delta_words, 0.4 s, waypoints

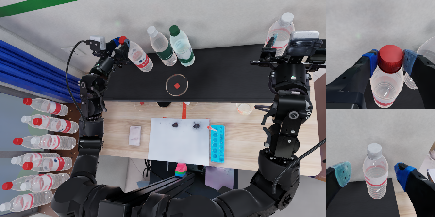R 162 484 278, 20 24 95, 98 0 -20, 56. L -324 511 389, 37 26 89, 92 0 -38, 31. Camera 897, -32 92 23, 95 33 0

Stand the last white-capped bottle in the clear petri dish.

R right 0 tipaway 0 open 1 L up 30 tipaway 2 close 31
